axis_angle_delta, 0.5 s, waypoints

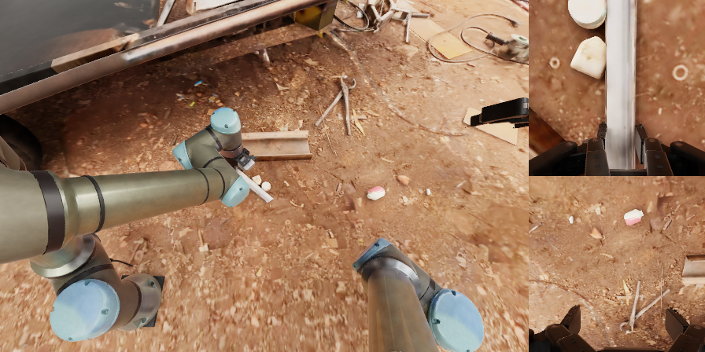R 371 -458 417, 46 1 -89, -1 100 1, 88. L 449 127 18, 2 3 -100, -76 65 0, 31. Camera 70 4 759, 44 1 -90, 2 -100 0

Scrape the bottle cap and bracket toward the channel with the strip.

left position: -0.4 -1.9 0.0; rotation: 0.02 0.00 1.00 24.4; gripper: 0.0
